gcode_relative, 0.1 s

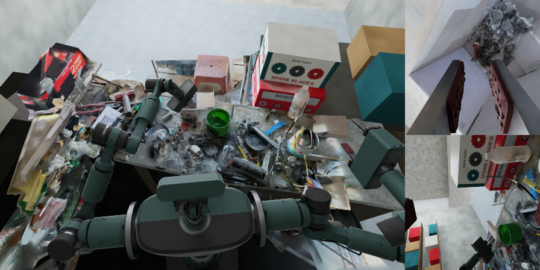R 179 -490 387, 94 -1 -35, -35 -1 -94, 86. L 609 -7 73, 39 -26 -88, -55 70 -45, 17. Camera -129 -20 983, 51 -3 -86, -9 -100 -2

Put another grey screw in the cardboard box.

T2 G91 G1 X-12.9 Y4.1 Z22.7 A1.2 B0.3 C0.4 S16.2
